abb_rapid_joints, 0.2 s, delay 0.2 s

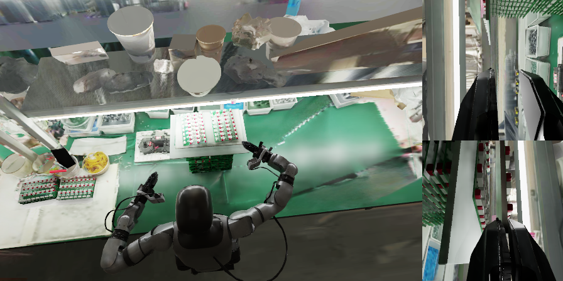R joints -46 -66 10 51 -20 -79 8, 355 -212 290, 65 76 -1, 1 1 100, 4. L joints 44 73 34 -35 21 -14 14, 260 189 244, 87 -49 -2, -1 1 -100, 19. Camera -151 -37 1191, 51 -3 -86, -9 -100 -2
T_ROB_R: MoveAbsJ [-45.5,-65.8,10.3,51.5,-19.9,-78.9,7.5], vmax, fine, tool0;
T_ROB_R: g_MoveTo 3.6;
T_ROB_L: MoveAbsJ [44.1,72.5,34.1,-34.5,21.1,-14.1,14.1], vmax, fine, tool0;
T_ROB_L: g_MoveTo 18.7;

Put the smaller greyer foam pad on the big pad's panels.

T_ROB_R: MoveAbsJ [-47.4,-65.2,11.7,54.3,-21.3,-81.6,7.8], vmax, fine, tool0;
T_ROB_R: g_MoveTo 0.0;
T_ROB_L: g_MoveTo 17.9;
